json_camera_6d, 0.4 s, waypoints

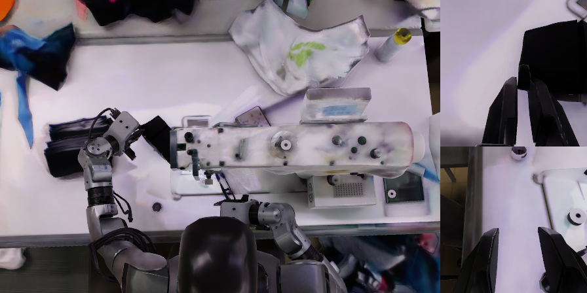R -5 163 1039, -80 6 60, 5 -98 17, 32. L -209 -45 1103, 51 -37 78, 71 69 -13, 9. Camera 1104, 0 -15 -99
{"right": {"position": [-0.005, 0.163, 1.039], "rotation": [-0.596, -0.166, -0.785, 0.052, -0.984, 0.168], "gripper": 0.032}, "left": {"position": [-0.209, -0.045, 1.103], "rotation": [0.487, -0.617, -0.618, 0.710, 0.692, -0.131], "gripper": 0.009}}

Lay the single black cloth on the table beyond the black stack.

{"right": {"position": [-0.005, 0.163, 1.039], "rotation": [-0.596, -0.166, -0.785, 0.051, -0.984, 0.170], "gripper": 0.031}, "left": {"position": [-0.239, -0.077, 1.096], "rotation": [0.246, -0.740, -0.626, 0.934, 0.354, -0.052], "gripper": 0.000}}
